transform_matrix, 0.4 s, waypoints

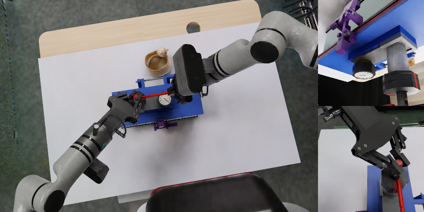R 325 -31 217, 0 50 -87, 100 -1 0, 6. L 323 67 231, 61 -62 -50, 71 70 0, 13. Camera 155 35 984, 18 -3 -98, -17 -98 0
right matrix: 0.006 1.000 0.002 0.325 0.867 -0.006 0.499 -0.031 0.499 -0.001 -0.867 0.217; gripper: 0.006
left matrix: -0.351 0.710 0.610 0.323 0.351 0.704 -0.617 0.067 -0.868 -0.003 -0.497 0.231; gripper: 0.013

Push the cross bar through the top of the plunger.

right matrix: 0.004 1.000 0.002 0.324 0.863 -0.005 0.505 -0.026 0.505 0.000 -0.863 0.218; gripper: 0.000
left matrix: -0.351 0.710 0.611 0.323 0.351 0.705 -0.617 0.067 -0.868 -0.002 -0.497 0.231; gripper: 0.000
